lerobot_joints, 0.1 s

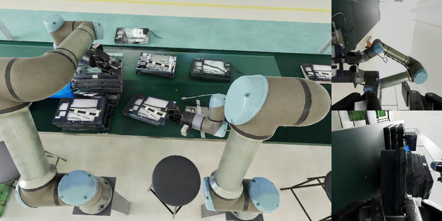R joints 89 -69 129 -29 27 -118, 404 38 76, 40 89 -22, 9 20 97, 34. L joints 93 -60 77 -19 -153 -90, 473 251 311, -41 -91 0, 0 0 100, 41. Camera -110 32 927, 52 0 -85, 3 -100 2
{"right_j1.pos": 89.5, "right_j2.pos": -69.2, "right_j3.pos": 128.8, "right_j4.pos": -29.0, "right_j5.pos": 26.5, "right_j6.pos": -117.6, "right_grip.pos": 39, "left_j1.pos": 93.3, "left_j2.pos": -59.6, "left_j3.pos": 77.0, "left_j4.pos": -18.8, "left_j5.pos": -152.9, "left_j6.pos": -90.3, "left_grip.pos": 47}

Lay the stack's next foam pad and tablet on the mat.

{"right_j1.pos": 91.1, "right_j2.pos": -68.9, "right_j3.pos": 125.5, "right_j4.pos": -17.3, "right_j5.pos": 31.0, "right_j6.pos": -124.8, "right_grip.pos": 57, "left_j1.pos": 93.3, "left_j2.pos": -59.6, "left_j3.pos": 77.1, "left_j4.pos": -18.8, "left_j5.pos": -152.9, "left_j6.pos": -90.3, "left_grip.pos": 48}
